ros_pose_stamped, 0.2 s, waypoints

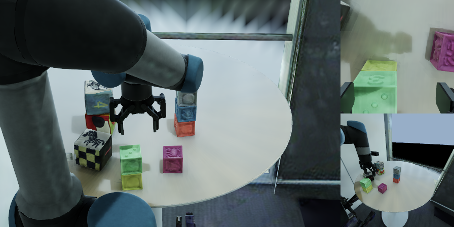R 406 10 152, 0 0 -100, 16 -99 0, 75. Camera -562 -97 873, 82 2 -57, 3 -100 0
pose: {position: {x: 0.4060, y: 0.0100, z: 0.1519}, orientation: {x: -0.997, y: -0.080, z: -0.001, w: 0.002}}
gripper: {position: 0.0748}

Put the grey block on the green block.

pose: {position: {x: 0.4880, y: -0.0364, z: 0.1738}, orientation: {x: -0.998, y: -0.070, z: 0.000, w: 0.002}}
gripper: {position: 0.0747}
